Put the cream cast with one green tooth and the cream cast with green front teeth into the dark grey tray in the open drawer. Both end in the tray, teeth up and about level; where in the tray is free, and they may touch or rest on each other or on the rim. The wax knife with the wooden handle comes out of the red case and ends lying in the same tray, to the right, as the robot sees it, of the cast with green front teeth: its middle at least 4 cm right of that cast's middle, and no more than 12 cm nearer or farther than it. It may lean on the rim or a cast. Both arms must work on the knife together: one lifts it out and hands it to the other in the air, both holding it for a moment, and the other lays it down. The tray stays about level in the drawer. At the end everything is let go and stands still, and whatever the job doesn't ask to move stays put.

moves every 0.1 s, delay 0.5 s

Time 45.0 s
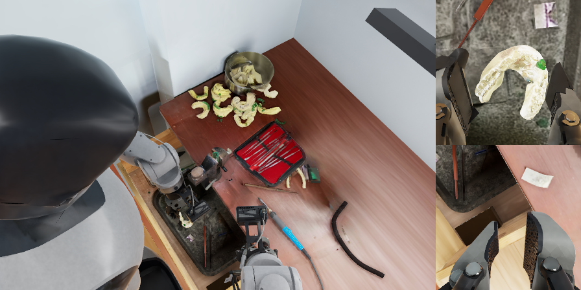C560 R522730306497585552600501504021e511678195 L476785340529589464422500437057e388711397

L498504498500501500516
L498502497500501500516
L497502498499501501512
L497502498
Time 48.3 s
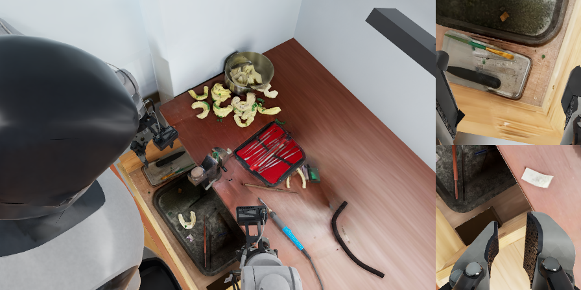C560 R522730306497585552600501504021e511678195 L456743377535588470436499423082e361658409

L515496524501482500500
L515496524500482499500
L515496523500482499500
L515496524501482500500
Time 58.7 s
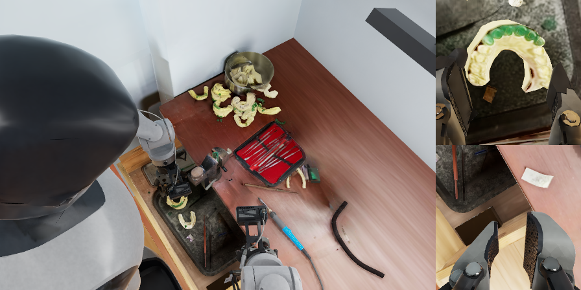C560 R522730306497585552600501504021e511678195 L464785359516589457407500465058e384697407

L500503500500501500517
L500501500500501500517
L499501500500501501512
L498501499
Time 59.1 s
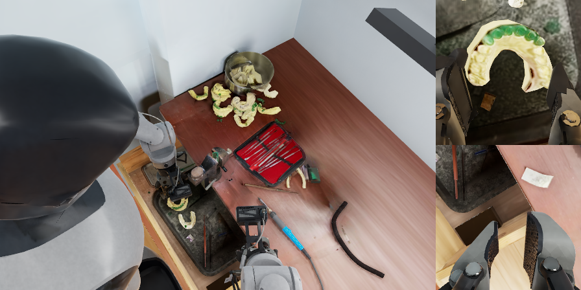C560 R522730306497585552600501504021e511678195 L464788359516589457407500464058e386697407

hold
hold
hold
hold
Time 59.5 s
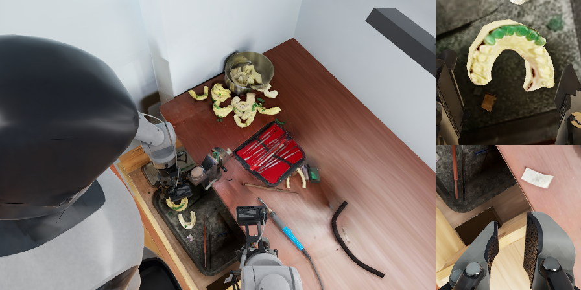C560 R522730306497585552600501504021e511678195 L464789359516589457406500465073e386697407

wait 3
L499486500
L497472500499500499500
L491459502500499498500
L483455505502499500500
L486452506506499501500
L492450507509498502500
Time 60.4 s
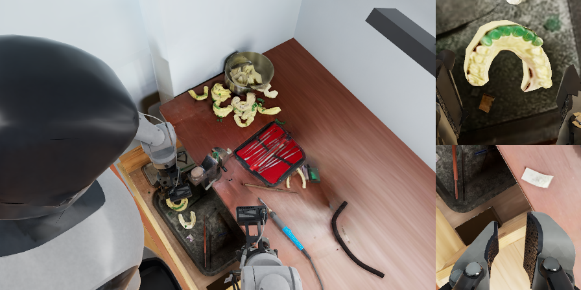C560 R522730306497585552600501504021e511678195 L463788359515589457406499465075e386696408

L497455505508499501500e497475508
L499462505507499501500e500480506
L500480504504499501500
L502493501
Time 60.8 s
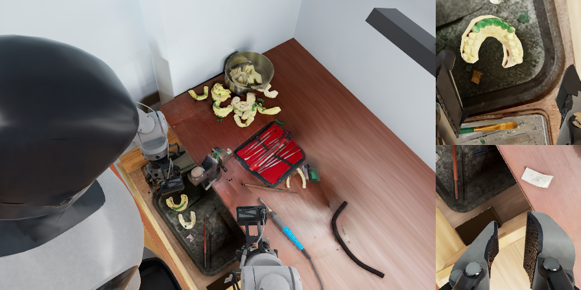C560 R522730306497585552600501504021e511678195 L458773360515590458407499464075e380687411

hold
hold
hold
hold
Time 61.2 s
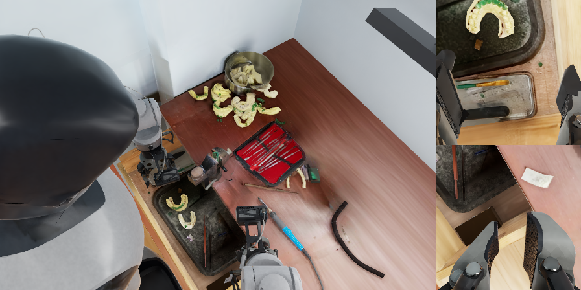C560 R522730306497585552600501504021e511678195 L456757362512594468407499462075e378679414

hold
hold
hold
hold
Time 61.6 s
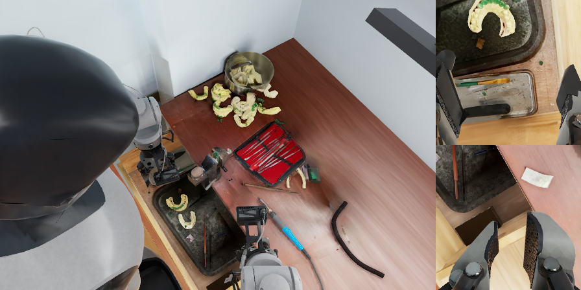C560 R522730306497585552600501504021e511678195 L456756362512594468407499462075e378678414

hold
hold
hold
hold
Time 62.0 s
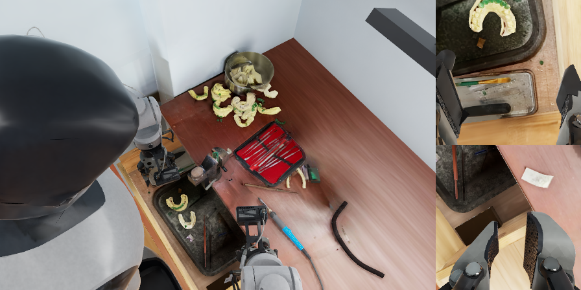C560 R522730306497585552600501504021e511678195 L456756362512594468408499462075e378678414

hold
hold
hold
hold
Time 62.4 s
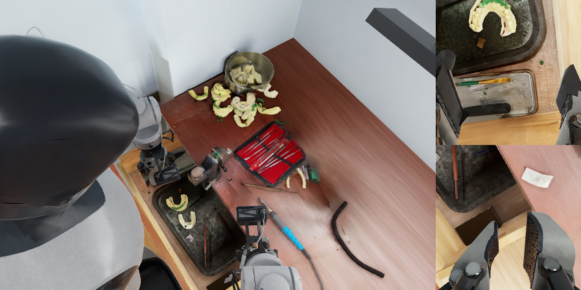C560 R522730306497585552600501504021e511678195 L456756362512594469408500462075e378678414

done
